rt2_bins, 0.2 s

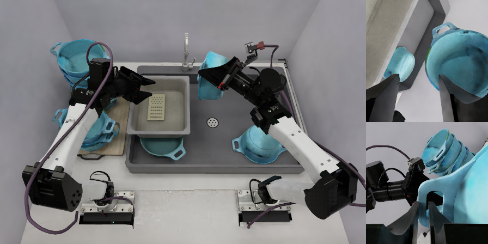R 310 -49 413, 63 77 12, 54 -32 -78, 11. L 332 136 310, 64 -55 -54, 44 -32 84, 46. Camera -190 30 975, 50 -2 -87, -1 -100 2

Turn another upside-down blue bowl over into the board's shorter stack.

0 125 135 139 143 126 130 255 131 117 131 119 129 123 127
